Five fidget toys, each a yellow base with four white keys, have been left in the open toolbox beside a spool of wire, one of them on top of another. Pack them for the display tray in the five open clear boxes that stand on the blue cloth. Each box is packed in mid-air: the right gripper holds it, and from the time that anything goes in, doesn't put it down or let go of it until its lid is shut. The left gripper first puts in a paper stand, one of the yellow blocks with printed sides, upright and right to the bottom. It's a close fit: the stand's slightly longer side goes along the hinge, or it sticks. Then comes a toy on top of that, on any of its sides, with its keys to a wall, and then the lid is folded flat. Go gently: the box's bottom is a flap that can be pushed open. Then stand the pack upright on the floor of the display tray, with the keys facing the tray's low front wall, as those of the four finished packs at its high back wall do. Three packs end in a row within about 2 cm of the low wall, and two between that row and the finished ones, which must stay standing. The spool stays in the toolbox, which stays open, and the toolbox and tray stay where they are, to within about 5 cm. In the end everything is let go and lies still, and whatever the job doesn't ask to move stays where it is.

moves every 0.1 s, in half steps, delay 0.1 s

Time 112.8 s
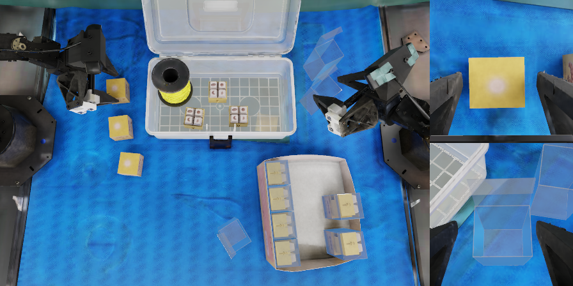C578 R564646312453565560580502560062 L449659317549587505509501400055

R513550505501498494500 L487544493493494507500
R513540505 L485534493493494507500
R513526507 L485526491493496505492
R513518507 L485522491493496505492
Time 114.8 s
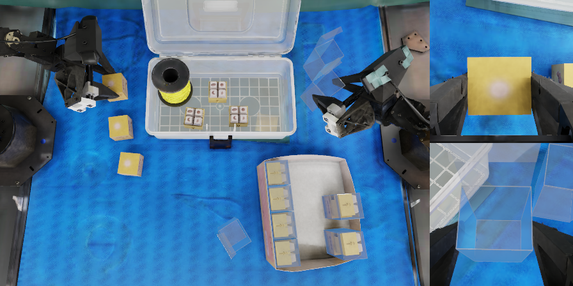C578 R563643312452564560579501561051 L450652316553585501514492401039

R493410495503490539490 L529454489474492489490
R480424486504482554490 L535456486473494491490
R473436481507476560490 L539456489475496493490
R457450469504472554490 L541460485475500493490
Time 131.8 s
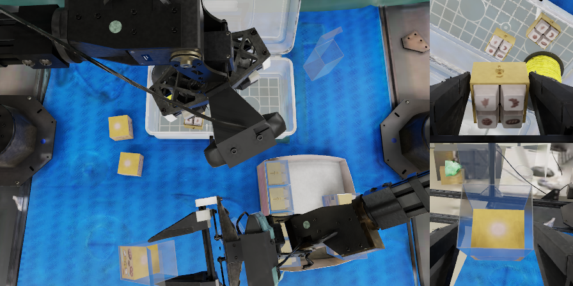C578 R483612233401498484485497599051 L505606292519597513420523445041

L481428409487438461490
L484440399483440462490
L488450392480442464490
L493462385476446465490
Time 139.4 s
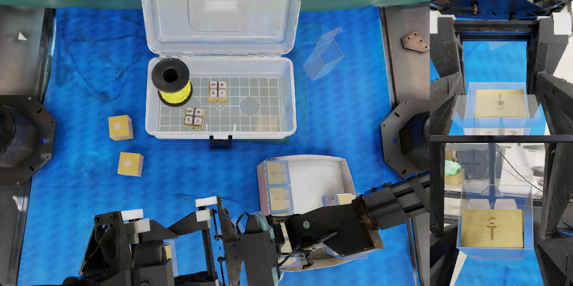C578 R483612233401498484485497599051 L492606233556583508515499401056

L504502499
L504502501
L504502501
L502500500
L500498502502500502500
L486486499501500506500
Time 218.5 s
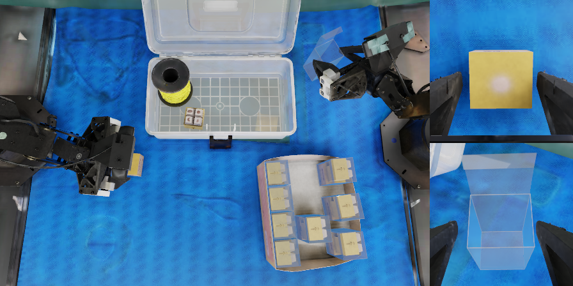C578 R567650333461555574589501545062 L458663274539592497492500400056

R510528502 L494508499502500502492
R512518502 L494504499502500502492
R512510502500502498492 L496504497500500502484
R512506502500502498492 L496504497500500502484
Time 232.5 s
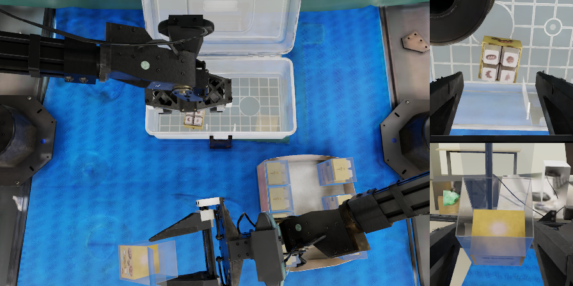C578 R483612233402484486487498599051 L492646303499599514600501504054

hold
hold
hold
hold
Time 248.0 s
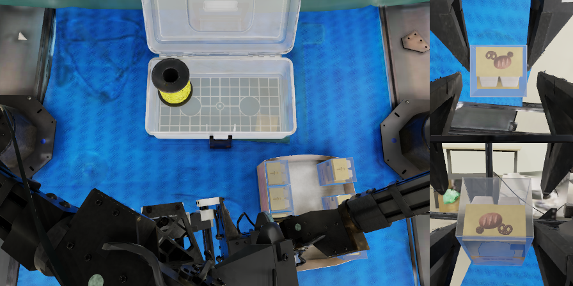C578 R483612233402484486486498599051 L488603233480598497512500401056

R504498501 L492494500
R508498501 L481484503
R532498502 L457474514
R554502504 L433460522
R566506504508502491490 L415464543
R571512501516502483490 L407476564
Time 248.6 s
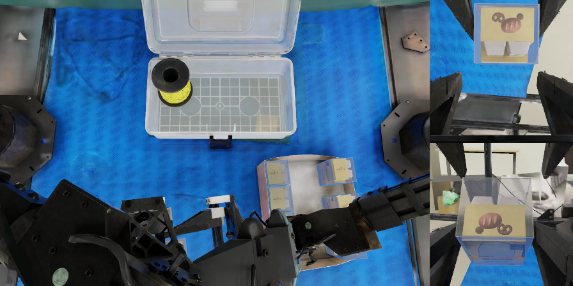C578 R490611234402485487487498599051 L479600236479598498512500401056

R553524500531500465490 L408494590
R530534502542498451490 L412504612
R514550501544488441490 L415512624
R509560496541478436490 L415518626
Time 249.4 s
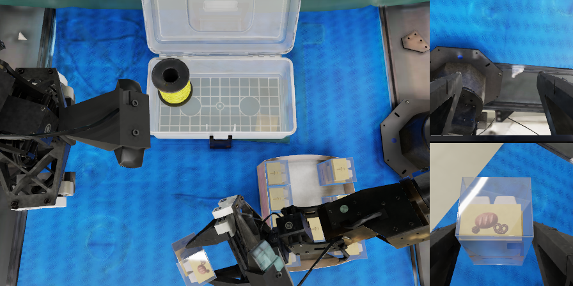C578 R498624231419549468450472582051 L449600273482598497511499401056

R499590494509438451490 L469516547
R501594494499436453490 L483512523
R501586496482432464490 L494512511
R503580496471428472490 L497510506
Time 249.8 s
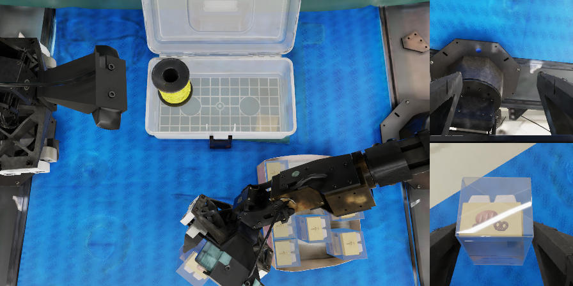C578 R498637229453568443416484551051 L446601279482598498511500401056

R502568498461436480490 L497510506
R502562500458446486490 L497510506
R502556498469466492490 L497510506
R502554500479484494490 L497510506
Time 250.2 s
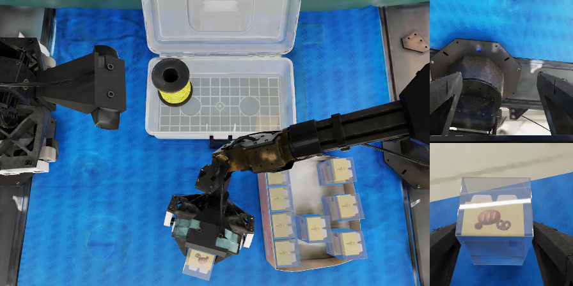C578 R498647229482557420402497520051 L446601279482598498511500401056

R502546500489494496490 L499510504
R500540502493500495490 L499510504
R499530504495502495490 L499510504
R501524504497502495490 L499508504
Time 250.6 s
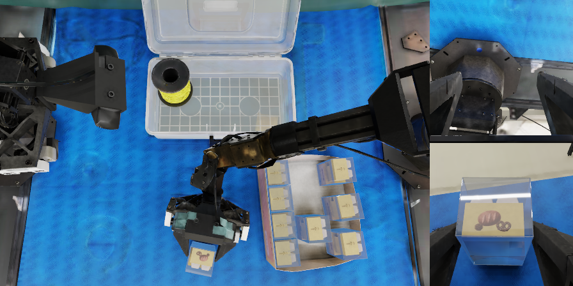C578 R499652228484554417402498517051 L445601279482598498512500401056

R501516504497502495514 L499508504
R501516504497500495513 L500508502
R501516504497500495510 L500508502
R501514504 L500508502
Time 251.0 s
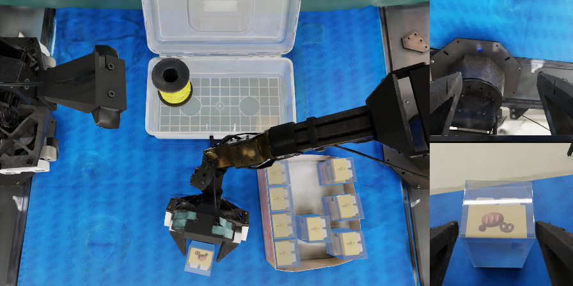C578 R498653228484554417402498517062 L445601279482598498512500401056

R503516507 L500508502
R503514507 L500508502
R503514507 L500506502
R503516507501502494500 L500504502
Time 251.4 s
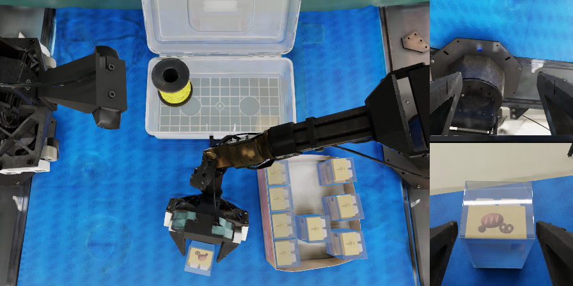C578 R498653227485553417402498517062 L445602279481598498512500401056

R501514504505502495500
R502514502520504492500
R500508500532502490500
R502496490544500492500
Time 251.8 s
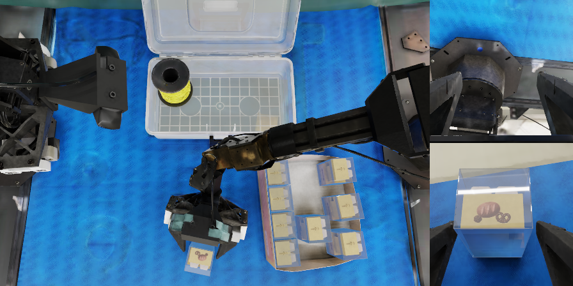C578 R498656229486563424402501520062 L445602279481598498512500401056

R503490486550498493500
R502488488552498494500
R499490494550498495500
R499490496539498497500
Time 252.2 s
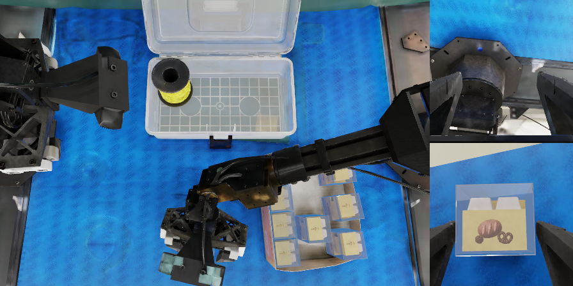C578 R498655227489584447402501521062 L445602279480598498512500401056

R500492498527498497500
R500496500515498497492
R502502502507500497492
R502506502500500498484
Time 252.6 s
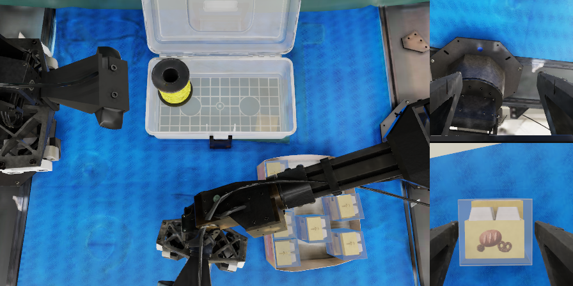C578 R498653227490590458402498520057 L445602279480598498512500401056

R502510500498500498484
R504510501499500496484
R504510501499502496492
R504510501499500496492
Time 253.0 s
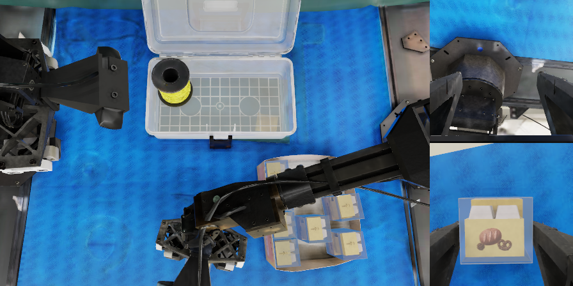C578 R498652227490590458402498520051 L445602279480598498512500401056

R502508500498500498492
R502508500
R502502500
R500494500
R498466498498500500490
R496442499498498502490
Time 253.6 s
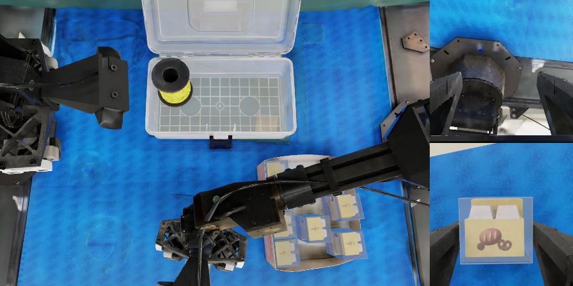C578 R498651227490590458402498519051 L445602279480598498512500401056

R504420503502482509490
R511408506505468515490
R535408521512442521490
R555410531516424521490
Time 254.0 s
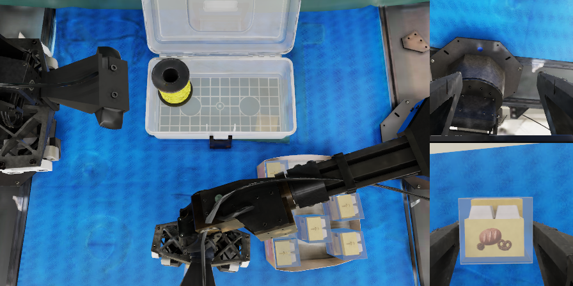C578 R499638229491592461400490500051 L445602279480598498512500401056

R585416547519418518490
R605430559520418512490
R620444567519422506490
R625454572518426501490
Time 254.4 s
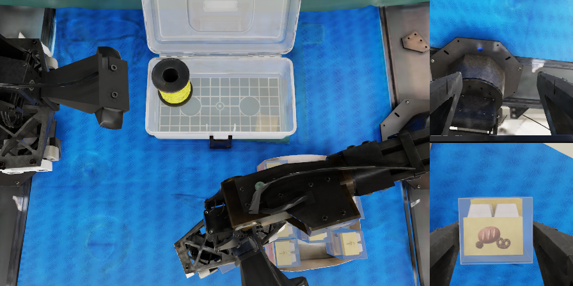C578 R515624237499595470416482448051 L445602279480598498512500401056

R628464577517426495490
R631474580516426491490
R627490579515422485490
R622502578514418478490
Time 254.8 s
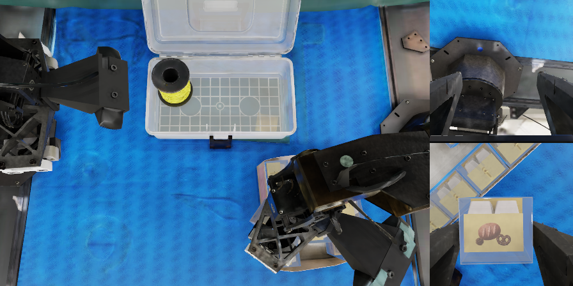C578 R537616249510598482452490413051 L445602279480598498512500401056

R600522566512418470490
R581536554511422463490
R554554537509440465490
R535568521507458465490
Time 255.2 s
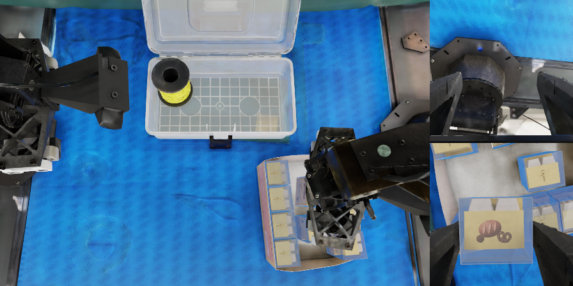C578 R551618259528596498497499400051 L445602279480598498512500401056

R521582508506478469490
R515586505505490474490
R514572503502496480490
R512558502503498482490
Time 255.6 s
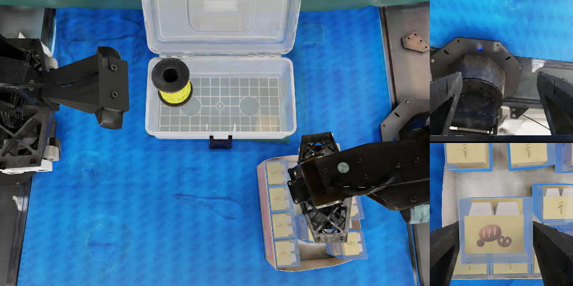C578 R552629260537593502507500400051 L445602279480598498512500401056

R511540504503500486490
R513530505502500488490
R511522504502500488490
R511520504502500488490
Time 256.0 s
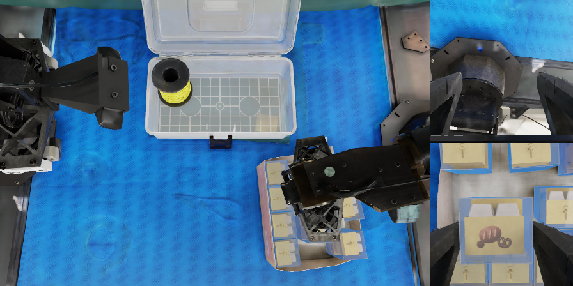C578 R552631259538592503506500400051 L445602279480598498512500401056

R511520504502500488490
R511520504502500488490
R511520504502500488490
R511518504502500488490
R509514504502498490490
R507510503501500494490
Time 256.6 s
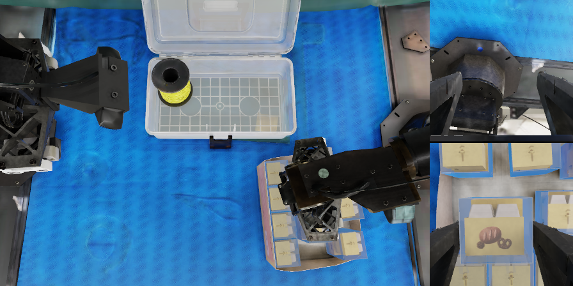C578 R553633260541591503507501400051 L445602279480598498512500401056

R506508503
R506506501
R504506501
R504506503
R504506501
R504506501
R504506503
R504506503
R504506501
R504506503
R504506501
R504506503
R504506501
R504506501
R504506503
R504510503
R506516503
R506526501
R506536503499500494490
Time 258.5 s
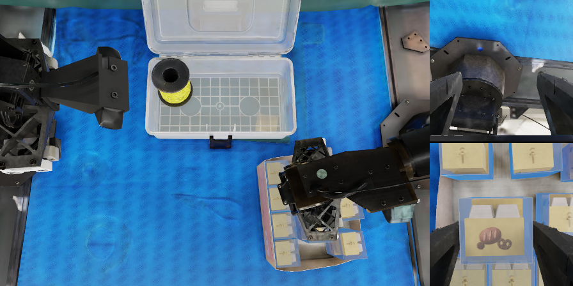C578 R553634260541591503507501400051 L445602279480598498512500401056

R504542503499500494490
R504546503499500494490
R506550503
R505552505
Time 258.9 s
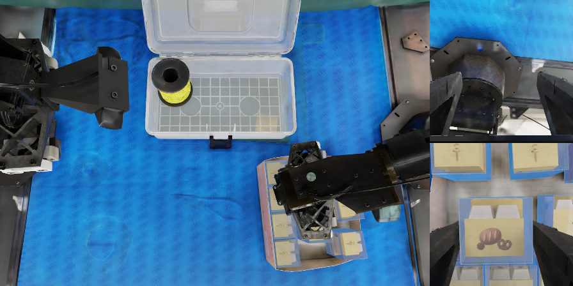C578 R553641259543590503507500400051 L445602279480598498512500401056

R505550505
R503548505
R503544505
R503540505
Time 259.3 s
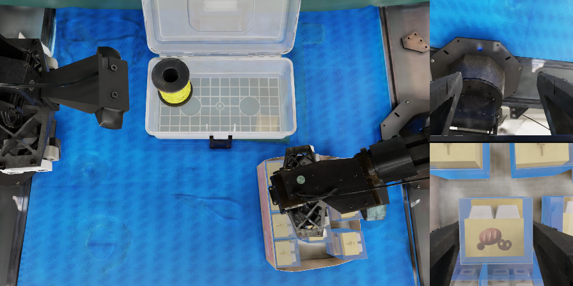C578 R553648259543590503507500400051 L445602279480598498512500401056

R505530505
R507522505
R507514505
R505510505
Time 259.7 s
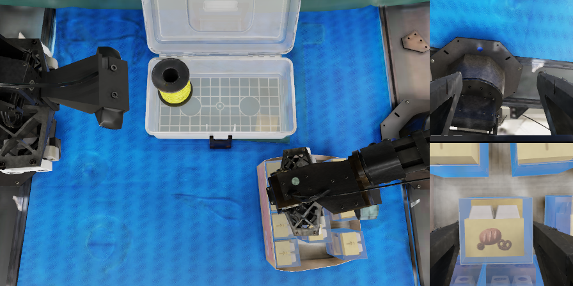C578 R553652259543590503508500400051 L445602279480598498512500401056

R505508505501502496514
R505508505501502496505
R506506503
R504504503
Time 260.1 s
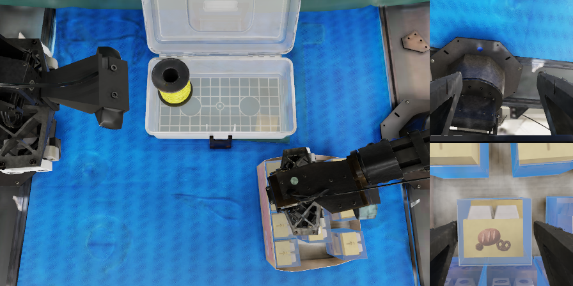C578 R553653260543590503507500400057 L445602279480598498512500401056

R503504505
R504504503
R504504503
R502502502
R502500502
R498484502500500500500
R496468501
R492440500499500504500
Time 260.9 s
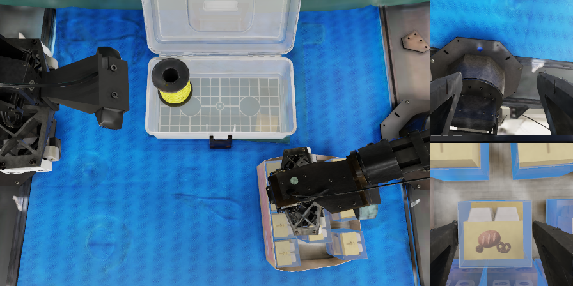C578 R554651260545589503507500400056 L445602279480598498512500401056

R492416499
R494402501499502506507
R496396501499502504507
R496400501499502504505
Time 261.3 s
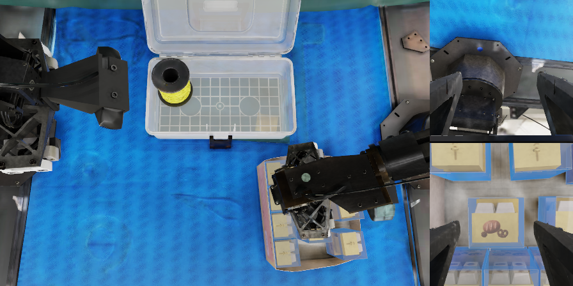C578 R553637259544590503508500400062 L445602279480598498512500401056

R496406501
R496428501
R494446501501502504500
R494468499
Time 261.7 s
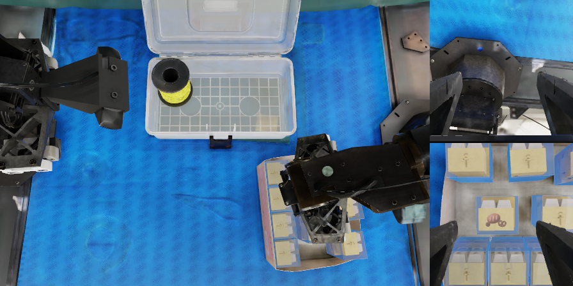C578 R553626259543590503508500400062 L445602279480598498512500401056

R496480501
R498488500
R498490502
R498490500
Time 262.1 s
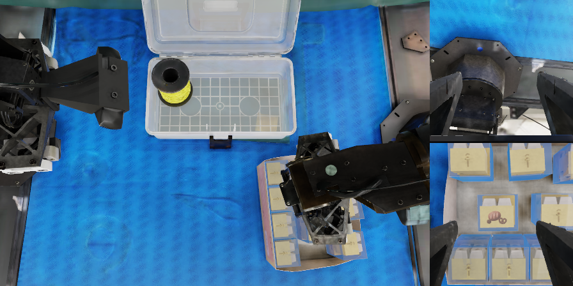C578 R552624259543590503507500400062 L445602279480598498512500401056

R498490502
R498490502
R498490502
R498490500
R498490500
R498492500
R498492502
R498492502
R498494500
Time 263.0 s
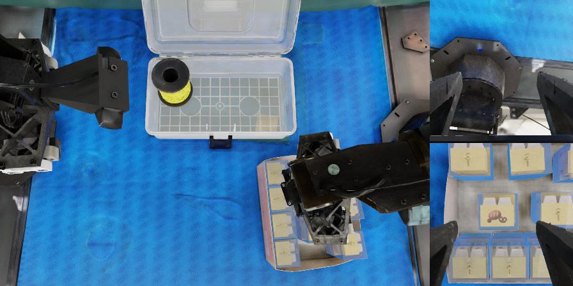C578 R552624259542591503507500400062 L445602279480598498512500401056

R500494500
R498496500
R498496500
R500496500
R500496500
R500496500
hold
R500496500
R498496500
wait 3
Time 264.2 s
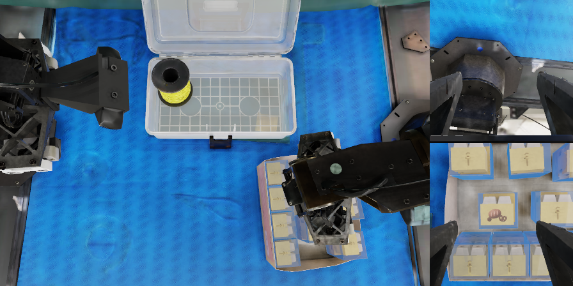C578 R552623259542591503507500400062 L445602279480598498512500401056

hold
hold
hold
hold
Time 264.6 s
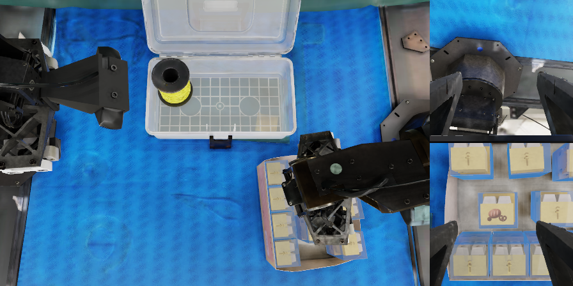C578 R552623259542591503507500400062 L445602279480598498512500401056

hold
hold
hold
hold
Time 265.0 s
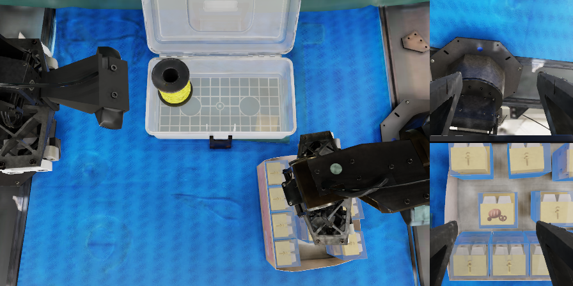C578 R552623259542591503507500400062 L445602279480598498512500401056

hold
hold
hold
hold
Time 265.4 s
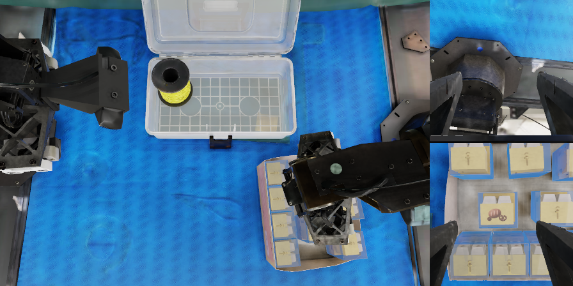C578 R552623259542591503507500400062 L445602279480598498512500401056

done
